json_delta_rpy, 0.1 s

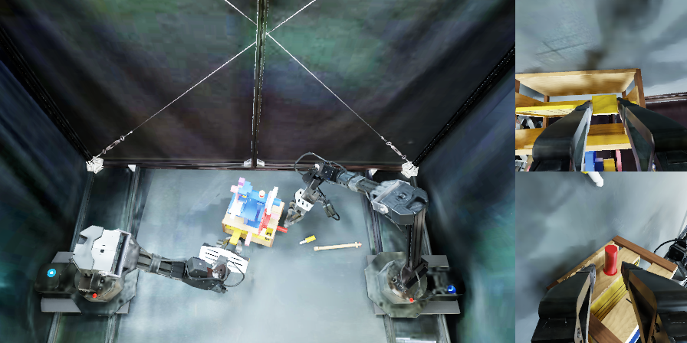R 193 -117 54, -60 42 -68, -67 21 71, 25. L 125 63 56, 67 -21 -71, 30 95 0, 24. Camera -214 21 1231, 45 -3 -89, 0 -100 3

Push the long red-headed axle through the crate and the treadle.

{"right": {"position": {"x": -0.2, "y": 0.6, "z": -0.7}, "grip": 0.44}, "left": {"grip": 0.21}}
